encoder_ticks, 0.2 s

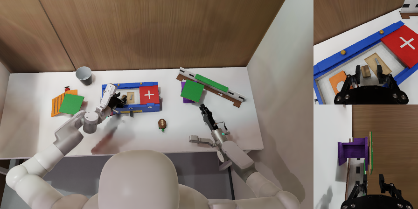R joints 10 68 -48 -95 -29 3 -30, 515 -290 91, 93 37 0, 0 0 100, 24. L joints -54 50 70 -99 -74 23 14, 581 123 111, 75 -44 -50, -51 -86 -1, 33. Camera 1 -25 1228, 43 -2 -90, -3 -100 1
2158,2821,1507,972,1716,2079,1706,24,1431,2620,2850,927,1209,2313,2207,33

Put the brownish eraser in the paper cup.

2158,2821,1507,972,1716,2079,1706,23,1450,2582,2852,967,1210,2293,2242,34
